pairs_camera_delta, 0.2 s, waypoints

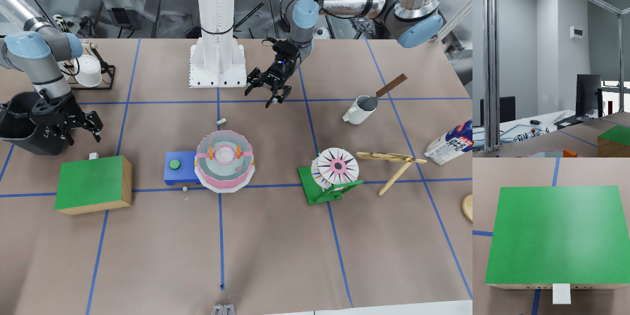R -500 -51 758, 3 74 67, -99 13 -11, 81. L 64 -184 718, -58 73 -36, -81 -55 21, 76. Camera 823, 4 -41 -91

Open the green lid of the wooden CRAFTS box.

R: position x=+2 y=+18 z=+15 rotation rx=+0.0 ry=-0.1 rz=+0.1 grip=-35 | L: position x=+0 y=+0 z=+0 grip=+1
